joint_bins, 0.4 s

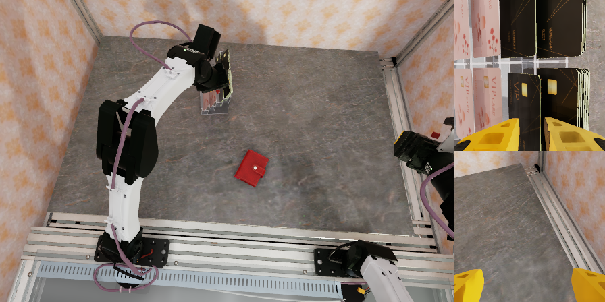R joints -12 47 58 -47 6 4, 252 -372 281, 77 -26 -58, -32 -95 0, 66. L joints -16 127 110 -44 9 -34, 508 95 108, 40 -30 -86, 13 -92 38, 19. Camera 8 51 780, 37 1 -93, 6 -100 1

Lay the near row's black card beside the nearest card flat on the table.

128 128 128 128 128 128 182 128 129 129 127 128 128 51
